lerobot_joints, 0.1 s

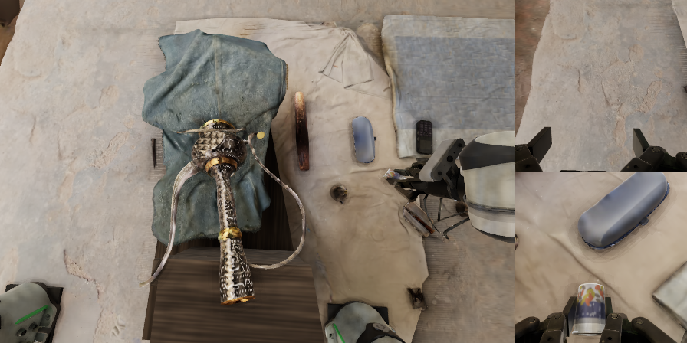R joints -56 15 34 -148 48 160 -120, 431 -592 38, 26 33 -91, 78 -63 -1, 34. L joints 4 -64 7 -162 2 125 7, 345 528 381, 46 -1 -89, 0 -100 1, 88. Camera 297 -196 685, 20 3 -98, 5 -100 -2
{"right_j1.pos": -56.4, "right_j2.pos": 14.9, "right_j3.pos": 34.0, "right_j4.pos": -147.9, "right_j5.pos": 48.1, "right_j6.pos": 159.8, "right_j7.pos": -120.0, "right_grip.pos": 38, "left_j1.pos": 3.7, "left_j2.pos": -64.2, "left_j3.pos": 6.6, "left_j4.pos": -162.4, "left_j5.pos": 2.2, "left_j6.pos": 124.6, "left_j7.pos": 6.6, "left_grip.pos": 100}

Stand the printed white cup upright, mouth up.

{"right_j1.pos": -44.5, "right_j2.pos": 6.4, "right_j3.pos": 25.4, "right_j4.pos": -152.2, "right_j5.pos": 19.1, "right_j6.pos": 160.1, "right_j7.pos": -87.8, "right_grip.pos": 39, "left_j1.pos": 3.7, "left_j2.pos": -64.2, "left_j3.pos": 6.6, "left_j4.pos": -162.4, "left_j5.pos": 2.2, "left_j6.pos": 124.6, "left_j7.pos": 6.6, "left_grip.pos": 100}
